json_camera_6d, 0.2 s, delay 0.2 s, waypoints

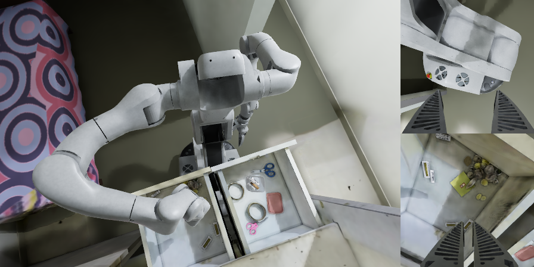R 0 349 819, 12 48 87, 66 -69 29, 19. L 249 36 1351, -9 59 80, -43 -75 50, 119. Base. Camera 1055, 0 -23 -97
{"right": {"position": [0.000, 0.349, 0.819], "rotation": [-0.741, -0.539, 0.401, 0.660, -0.694, 0.288], "gripper": 0.019}, "left": {"position": [0.249, 0.036, 1.351], "rotation": [-0.897, 0.303, -0.323, -0.433, -0.750, 0.499], "gripper": 0.119}, "base": [0.000, 0.000, 0.000]}

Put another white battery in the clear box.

{"right": {"position": [-0.052, 0.373, 0.835], "rotation": [-0.761, -0.540, 0.359, 0.641, -0.710, 0.292], "gripper": 0.019}, "left": {"position": [0.250, 0.036, 1.351], "rotation": [-0.899, 0.300, -0.320, -0.429, -0.753, 0.500], "gripper": 0.119}, "base": [0.000, 0.000, 0.000]}
